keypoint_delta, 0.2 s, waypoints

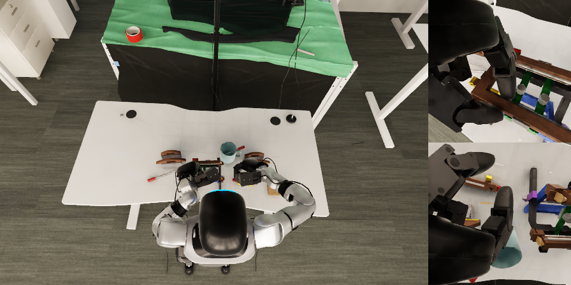R 137 1029 394, -33 86 -38, -64 9 76, 28, tips 3 64 131, 1 102 126, -44 44 62. L -33 1007 395, 32 94 -5, 5 -7 -100, 16, tips 17 -70 128, 17 -90 131, -33 -36 59. Camera 1129, 2 87 50, 100 -2 0

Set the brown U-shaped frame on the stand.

R525504494525502477484511550t498489502i498510502 L500500500501499486499501514t500502501i500500500
